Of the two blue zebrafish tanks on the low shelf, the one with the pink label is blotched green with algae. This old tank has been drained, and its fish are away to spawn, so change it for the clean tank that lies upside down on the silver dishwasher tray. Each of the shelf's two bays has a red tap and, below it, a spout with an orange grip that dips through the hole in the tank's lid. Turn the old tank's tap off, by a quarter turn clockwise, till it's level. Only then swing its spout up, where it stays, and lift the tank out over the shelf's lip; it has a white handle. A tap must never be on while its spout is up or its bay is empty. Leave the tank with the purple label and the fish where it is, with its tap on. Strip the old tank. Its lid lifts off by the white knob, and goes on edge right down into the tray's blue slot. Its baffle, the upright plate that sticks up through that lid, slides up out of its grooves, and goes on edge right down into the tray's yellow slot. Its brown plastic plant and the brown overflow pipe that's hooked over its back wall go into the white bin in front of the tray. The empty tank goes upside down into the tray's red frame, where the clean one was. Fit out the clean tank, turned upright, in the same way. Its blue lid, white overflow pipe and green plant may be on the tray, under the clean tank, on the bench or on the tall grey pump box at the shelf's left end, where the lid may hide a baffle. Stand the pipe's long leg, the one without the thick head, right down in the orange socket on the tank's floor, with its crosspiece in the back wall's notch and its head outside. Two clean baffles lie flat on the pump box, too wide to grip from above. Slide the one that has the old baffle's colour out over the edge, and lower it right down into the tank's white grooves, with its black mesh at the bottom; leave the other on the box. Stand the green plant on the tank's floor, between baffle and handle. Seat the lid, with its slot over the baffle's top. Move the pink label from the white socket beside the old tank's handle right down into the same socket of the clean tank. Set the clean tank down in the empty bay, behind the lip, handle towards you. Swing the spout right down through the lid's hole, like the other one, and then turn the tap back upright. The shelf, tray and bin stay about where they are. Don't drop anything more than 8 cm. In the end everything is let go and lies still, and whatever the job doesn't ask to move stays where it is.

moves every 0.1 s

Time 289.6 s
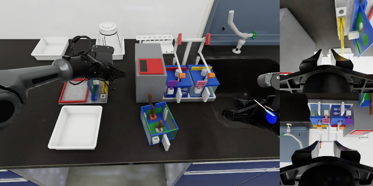C549 R571585315496555583400501494030 L476623375518574565402506521021

L565512448514527487500
L565515450515525486500
L565516453516523486500
L562512461517520487500
L558508468518516487500
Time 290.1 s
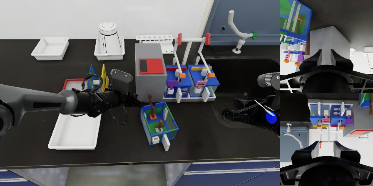C549 R571585315496555583400501494030 L501628354553556564418513556021

L545505480514511489500
L532503489511506492500
L516496500507502494500
L506491505505499495500
L501494507503498497500
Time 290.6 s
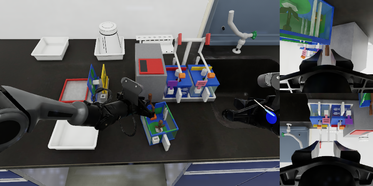C549 R571585315496555583400501494030 L511627348562545563425511565021

L500496506502498497500
L500496506502498497500
L500497506502498497500
L500498506502498497500
L500498506502498497500
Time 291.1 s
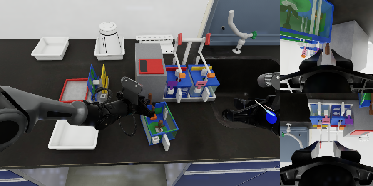C549 R571585315496555583400501494030 L511626349563544564425511566021

L500498506502498497500
L500500505
L500501503
L500501502
hold
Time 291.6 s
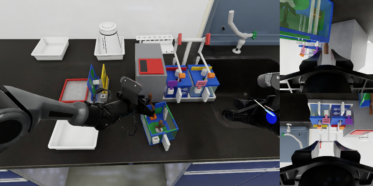C549 R571585315496555583400501494030 L511626350563542565424512564021

hold
hold
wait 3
L504503502498499501512
L507507504497498502512
L511509508497498502506
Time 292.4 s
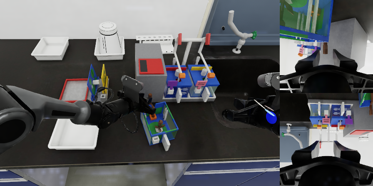C549 R571585315496555583400501494030 L512627352561543567423512563032

L514511509497499502500
L514511509
L513510508
L508505505499500501500
L503502502500500500500
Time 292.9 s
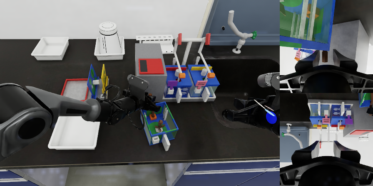C549 R571585315496555583400501494030 L516630356560544567422513562032

hold
L502499498
L502498498
L502497498
L502497498
L501497499
L501498499
L501498499
L501498499
L500498499
hold
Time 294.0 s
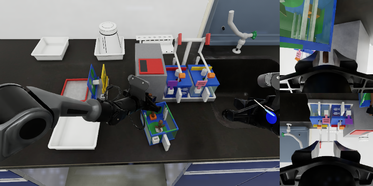C549 R571585315496555583400501494030 L516630356560544567422513562032

hold
hold
L499501500500500501468
L499501500500500500468
L499501500500500500483
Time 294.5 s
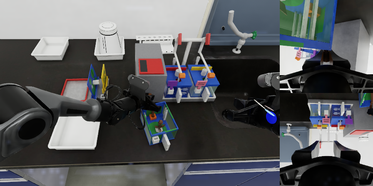C549 R571585315496555583400501494030 L516630356560544567422512562013

L499501500500499500488
L499501500500500500489
L499501500500500500489
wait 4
L500499499499500501490
L500496499
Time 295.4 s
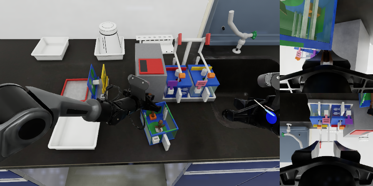C549 R571585315496555583400501494030 L516630356560544567422512562013

L500490498
L501485498
L502480498
L503477498
L503470498
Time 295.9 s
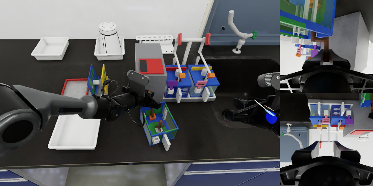C549 R571585315496555583400501494030 L515624355560545567422512562013

L504464500
L504459500
L504458500
L504465499
L504473499498500500490
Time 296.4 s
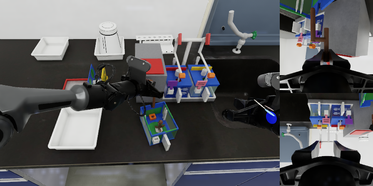C549 R571585315496555583400501494030 L515609356559545567422512561013

L503483500499500500490
L502489502501500499490
L502493502
L503495502
L503495501
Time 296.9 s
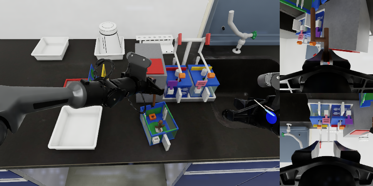C549 R571585315496555583400501494030 L516607356559545567422512561013

L503495502
L502496501
L502495501
L502496501
L502496501
L502497501
L502497501
L501499500
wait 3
L492499498498500503490
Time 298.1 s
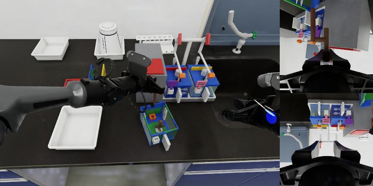C549 R571585315496555583400501494030 L516606356560544567422512561012

L484498496496499507490
L465502490494500516490
L449507486492500525490
L429523479492503537490
L416538473491507547490
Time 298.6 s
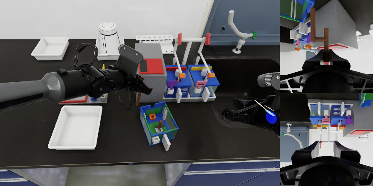C549 R571585315496555583400501494030 L504602353550557565422497563012

L409551470490511553490
L406557469489515556490
L405559468487518556490
L404559467485518556490
L413559469484516550490
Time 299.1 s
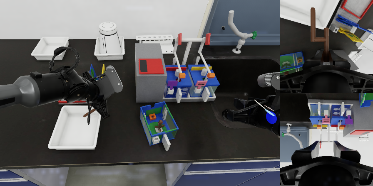C549 R571585315496555583400501494030 L467619343510585552459456580012

L422559471483513544490
L447557480487508529490
L466557486491503518490
L480550490494500510490
L485542491495498506490
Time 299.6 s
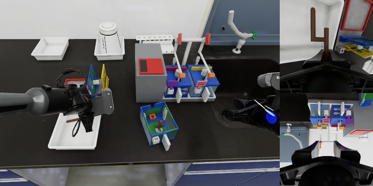C549 R571585315496555583400501494030 L457633341497587549482452586012

L488529492496498505490
L490519493496498505490
L486515491495497506490
L483516489494496507490
L482517489494496508490
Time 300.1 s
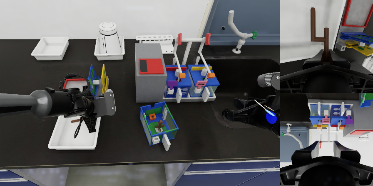C549 R571585315496555583400501494030 L459635342501586551481450585012

L481517489494496508490
L481517489494496508490
L481517488493496509490
L481515489494496508490
L484511491495497507490
